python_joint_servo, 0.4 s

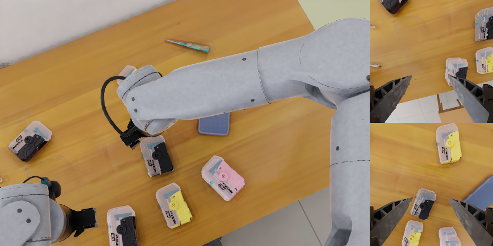R joints -1 -60 -25 -98 154 28 -58, 388 -56 83, 8 2 -100, 24 -97 0, 77. L joints 1 -26 23 -129 -151 35 68, 258 177 117, 0 0 -100, -26 -97 0, 78. Camera 143 -25 987, 24 -11 -96, -41 -91 0
right.servo_j([-0.016, -1.050, -0.441, -1.717, 2.696, 0.492, -1.009])
right.gripper.move(0.077)
left.servo_j([0.020, -0.452, 0.398, -2.259, -2.642, 0.619, 1.190])
left.gripper.move(0.078)

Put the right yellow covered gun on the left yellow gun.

right.servo_j([-0.021, -1.126, -0.431, -1.476, 2.643, 0.715, -0.902])
right.gripper.move(0.078)
